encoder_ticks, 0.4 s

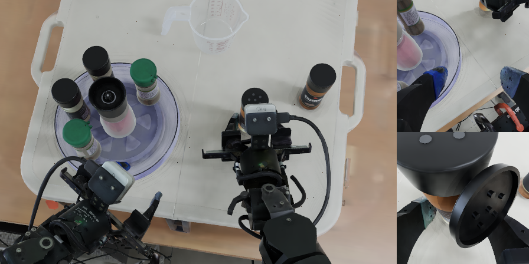R joints 13 13 -39 54 28 -11 5, 364 -81 45, 84 19 -50, 22 -98 -1, 37. L joints 14 -41 43 99 -26 12 2, 218 67 100, 70 -47 -55, -54 -84 2, 59. Camera 58 -42 911, 29 5 -96, 16 -99 0
2200,2193,1599,2657,2371,1920,2106,37,2207,1587,2542,3179,1748,2183,2068,59

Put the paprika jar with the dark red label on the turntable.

2075,2243,1576,2794,2349,1882,2116,0,2150,1547,2550,3177,1758,2057,2082,60
